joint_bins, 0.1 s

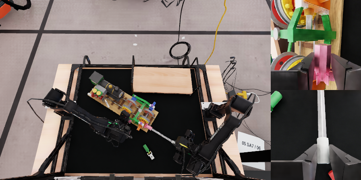R joints 57 102 56 -44 40 88, -185 -210 62, 35 54 -76, 85 -52 2, 15. L joints -25 108 58 -15 -41 22, -61 61 64, 46 -57 -68, -60 37 -71, 20. Camera -297 6 1043, 41 1 -91, 1 -100 -1

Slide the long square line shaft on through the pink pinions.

128 128 128 128 128 128 0 128 128 128 128 128 128 22
